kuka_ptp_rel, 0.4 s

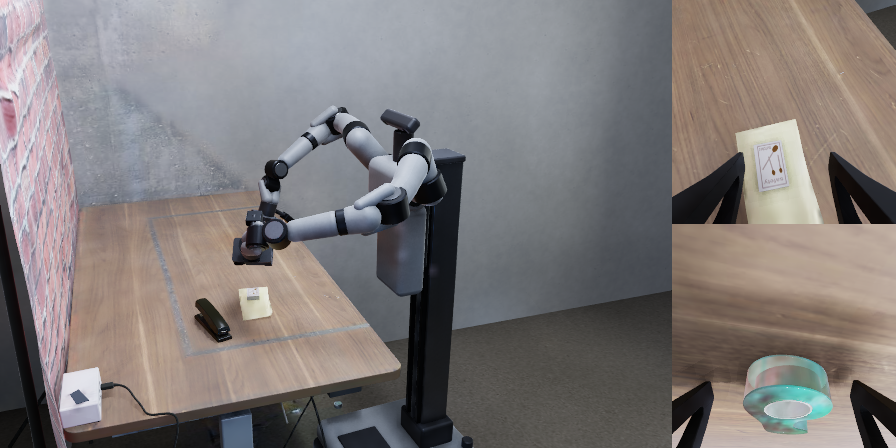R joints -49 96 -61 -123 -89 -42 -11, 390 -337 19, 34 5 -94, -16 99 0, 87. L joints -66 42 -62 -77 37 -10 -83, 506 60 121, -32 -70 -64, -91 42 0, 55. Torso joints 590. Base. Camera 932 1643 819, -36 -87 -34, -92 39 0

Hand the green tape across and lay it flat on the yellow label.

R: PTP_REL {A1 -0.01, A2 -0.52, A3 0.00, A4 0.00, A5 -0.02, A6 0.00, A7 -0.44}
R: GRIP(41.3)
L: PTP_REL {A1 0.00, A2 0.02, A3 0.00, A4 -0.05, A5 0.09, A6 -0.03, A7 -0.07}
L: GRIP(56.4)
